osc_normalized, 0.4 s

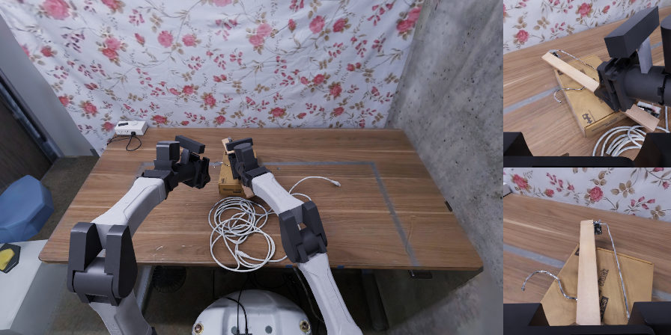R 620 58 81, 82 32 -48, 37 -93 0, 26. L 496 166 174, 74 -41 -53, -48 -88 0, 39. Camera -100 -29 837, 70 3 -71, 3 -100 -2

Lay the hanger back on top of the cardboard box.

[-0.005, 0.001, 0.003, 0.000, 0.000, 0.000, 1.00, 0.000, 0.000, 0.000, 0.000, 0.000, 0.000, -0.06]
